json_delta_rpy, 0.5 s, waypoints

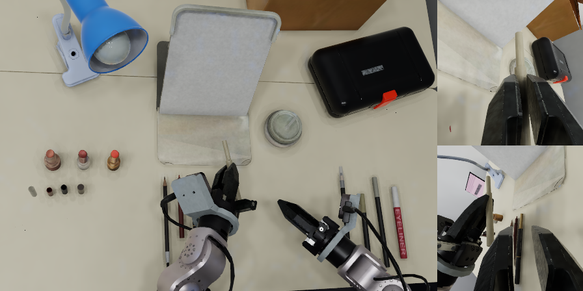R 290 -99 81, 68 69 -25, 14 -46 -87, 16. L 344 -2 95, 89 -33 -32, 5 -62 78, 9. Camera 142 206 874, 29 -23 -93, -2 -97 23

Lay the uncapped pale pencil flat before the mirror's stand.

{"right": {"position": {"x": -26.3, "y": -109.7, "z": -19.1}, "rotation": {"roll": -44.1, "pitch": -5.7, "yaw": -7.2}, "grip": 0.29}, "left": {"position": {"x": -23.8, "y": 15.2, "z": -41.7}, "rotation": {"roll": 31.4, "pitch": 10.8, "yaw": -2.2}, "grip": 0.00}}
